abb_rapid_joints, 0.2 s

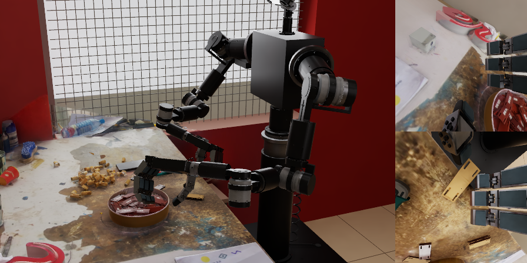R joints 125 -70 -111 -64 -80 -100 65, 273 -81 4, 42 11 -90, 4 -99 -10, 24, tips -112 -65 131, -103 -104 129, -71 -112 123, -48 -129 117. L joints -96 -69 -141 89 -83 -83 -76, 580 375 150, 25 32 -92, 96 -21 18, 58, tips -112 60 135, -120 128 137, -94 145 136, -70 163 128. Camera 938 1678 887, -32 -88 -34, -94 34 0
T_ROB_R: MoveAbsJ [125.1,-69.8,-111.5,-63.8,-80.4,-99.8,64.8], vmax, fine, tool0;
T_ROB_R: g_MoveTo 24.3;
T_ROB_R: Set_thumb [-112.0,-64.6,131.2];
T_ROB_R: Set_index [-103.0,-104.4,129.3];
T_ROB_R: Set_middle [-71.4,-112.2,123.3];
T_ROB_R: Set_ring [-48.0,-129.5,116.8];
T_ROB_L: MoveAbsJ [-96.3,-69.2,-141.5,89.0,-83.1,-83.0,-75.8], vmax, fine, tool0;
T_ROB_L: g_MoveTo 58.1;
T_ROB_L: Set_thumb [-111.8,60.3,134.7];
T_ROB_L: Set_index [-120.4,127.8,136.9];
T_ROB_L: Set_middle [-94.0,144.7,135.8];
T_ROB_L: Set_ring [-70.3,163.4,127.8];

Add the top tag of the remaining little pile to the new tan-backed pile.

T_ROB_R: MoveAbsJ [125.6,-70.1,-111.6,-63.3,-80.4,-100.1,65.0], vmax, fine, tool0;
T_ROB_R: g_MoveTo 22.9;
T_ROB_R: Set_thumb [-112.3,-66.5,129.7];
T_ROB_R: Set_index [-103.8,-105.1,128.0];
T_ROB_R: Set_middle [-72.3,-113.8,125.4];
T_ROB_R: Set_ring [-49.1,-131.4,118.6];
T_ROB_L: g_MoveTo 57.2;
T_ROB_L: Set_thumb [-112.4,61.1,134.0];
T_ROB_L: Set_index [-120.3,127.7,136.9];
T_ROB_L: Set_middle [-94.1,144.8,135.8];
